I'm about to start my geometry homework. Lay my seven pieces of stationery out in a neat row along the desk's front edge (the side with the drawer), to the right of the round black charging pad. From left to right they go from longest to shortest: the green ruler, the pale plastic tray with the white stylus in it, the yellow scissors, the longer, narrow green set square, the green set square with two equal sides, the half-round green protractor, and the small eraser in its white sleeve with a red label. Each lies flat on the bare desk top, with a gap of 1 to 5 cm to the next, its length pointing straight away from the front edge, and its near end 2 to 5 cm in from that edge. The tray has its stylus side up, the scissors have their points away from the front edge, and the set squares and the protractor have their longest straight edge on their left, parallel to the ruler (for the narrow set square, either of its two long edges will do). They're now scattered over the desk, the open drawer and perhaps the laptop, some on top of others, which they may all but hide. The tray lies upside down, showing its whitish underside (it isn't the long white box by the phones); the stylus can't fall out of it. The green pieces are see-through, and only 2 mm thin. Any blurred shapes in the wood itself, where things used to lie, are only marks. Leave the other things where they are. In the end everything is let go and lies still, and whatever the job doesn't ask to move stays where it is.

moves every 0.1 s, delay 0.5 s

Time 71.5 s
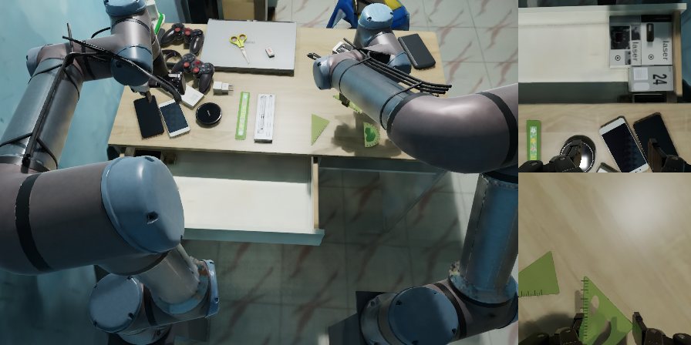C563 R565735430500600500575500566053 L429700406500600500400500508072

R497536479500531500490
R498533488500519500490
R499527493500510500490
R500521496500505500490
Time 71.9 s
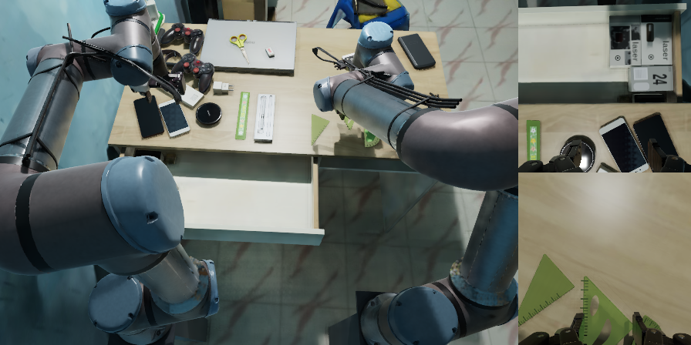C563 R564739417500600500598500519053 L429700406500600500400500508072

R500514498
R500509499
R500506500
R500504500
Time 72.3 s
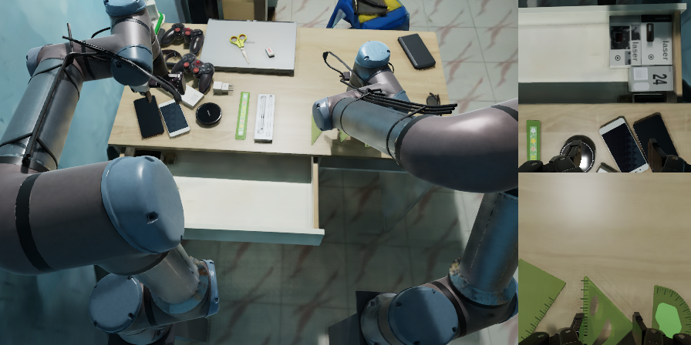C563 R563746413500600500600500494053 L429700406500600500400500508072

R500502500
hold
hold
hold
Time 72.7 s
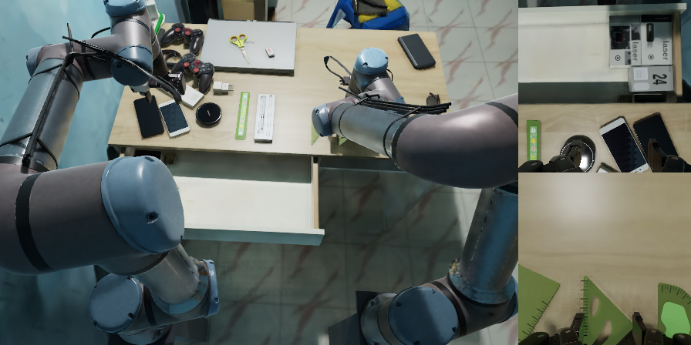C563 R563749412500600500600500492053 L429700406500600500400500508072

hold
R500499500500500500514
R500499500500500500513
R500499500500500500513
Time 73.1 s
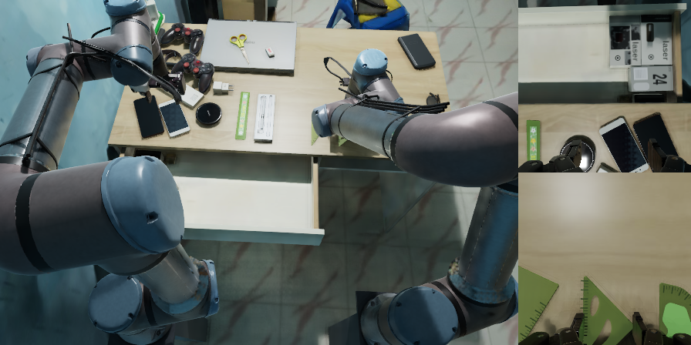C563 R563750412500600500600500492053 L429700406500600500400500508072

R500499500500500500513
R498483502501499500513
R497467503
R486454519503495500500
R475447534504492500500
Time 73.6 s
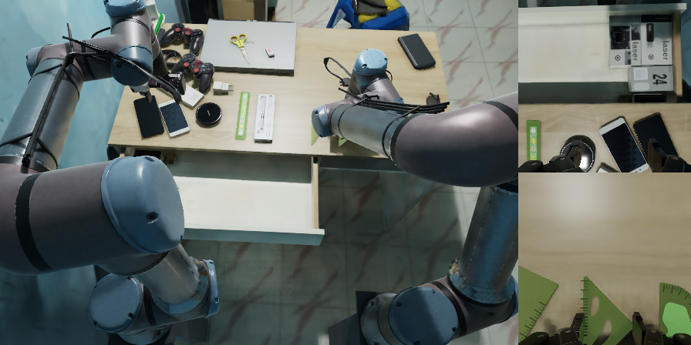C563 R563750412500600500600500492053 L429700406500600500400500508072

R461456553505489500468
R450468567506488500468
R443480576506487500468
R439490581506487500490
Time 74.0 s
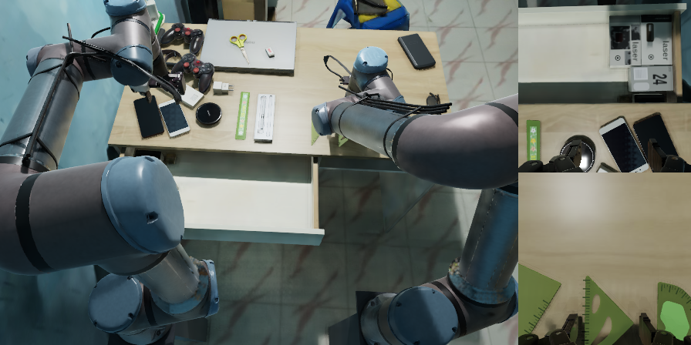C563 R563747412500600500600500492066 L429700406500600500400500508072

R437495584506486500477
R436497585506486500493
R435499586506486501500
R435499586506486501500
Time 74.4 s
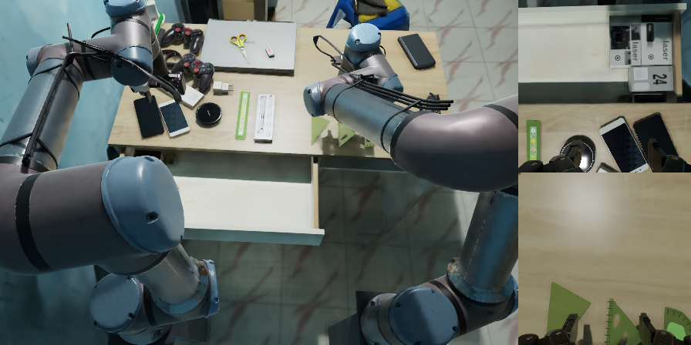C563 R553735426500600505600500502057 L429700406500600500400500508072

R435500585506486501500
R436500584506486501500
R439500580505489501500
R442501576504491501500
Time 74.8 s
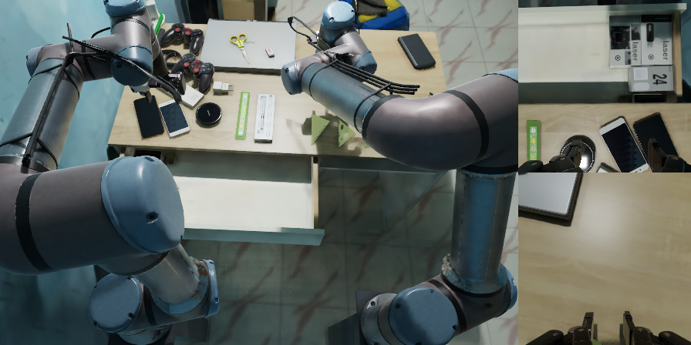C563 R538733447499599510599500513033 L429700406500600500400500508072

R448501569503494501500
R453501562502497501500
R460501552
R465502545
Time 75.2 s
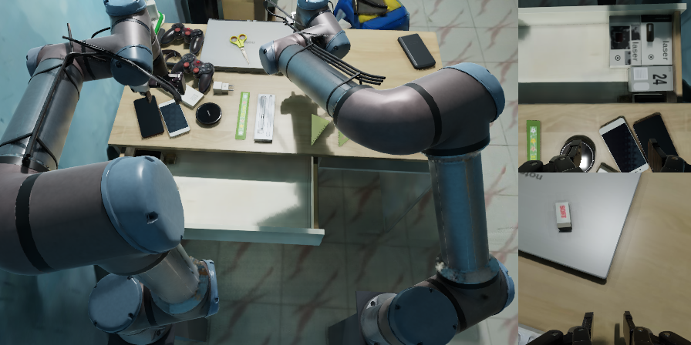C563 R523733468496599515597500524034 L429700406500600500400500508072

R472502535
R478503528
R485503518
R491503511
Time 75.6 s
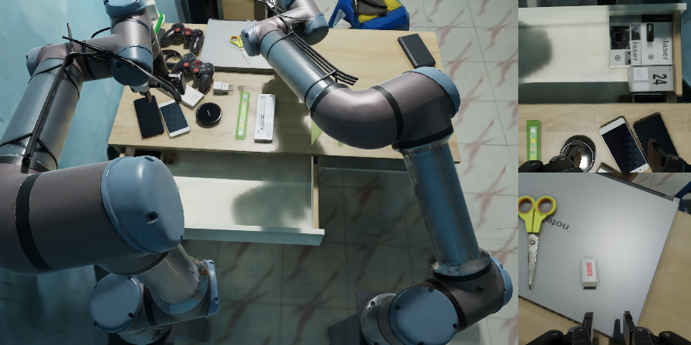C563 R510732485495598517596500529034 L429700406500600500400500508072

R495503506
R498503503
R499503501
R500503500
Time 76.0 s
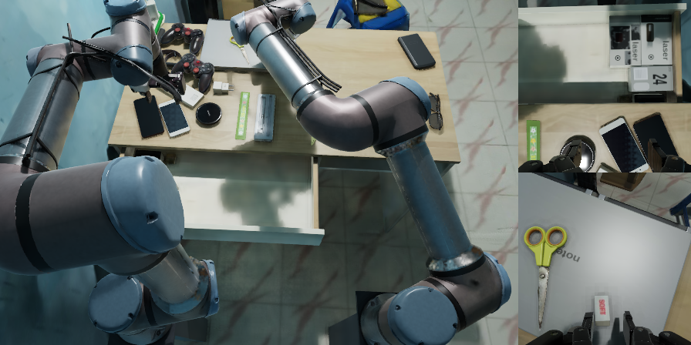C563 R504732493494598518596500529034 L429700406500600500400500508072

R500503500
R500503500
hold
hold
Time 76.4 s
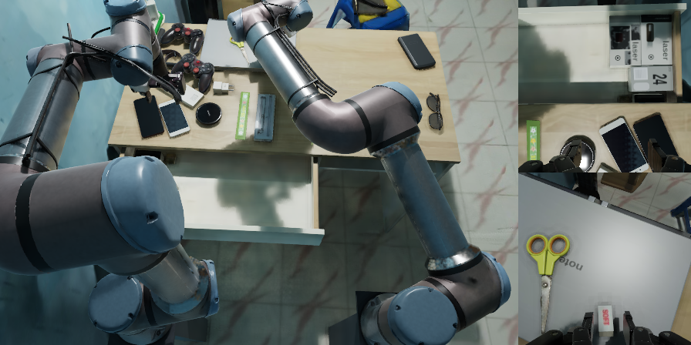C563 R503732495494598518596500529034 L429700406500600500400500508072

hold
hold
hold
R500503499500498500500
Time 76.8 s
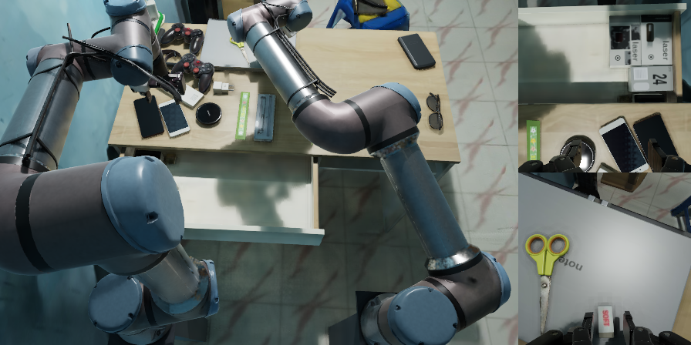C563 R503733495495598517596500529034 L429700406500600500400500508072

R499507498500497500500
R499510497500495500500
R499511497500495500500
R499510497500494500500
R499511497500494500500
R499512498500496500500
R500512499500497500500
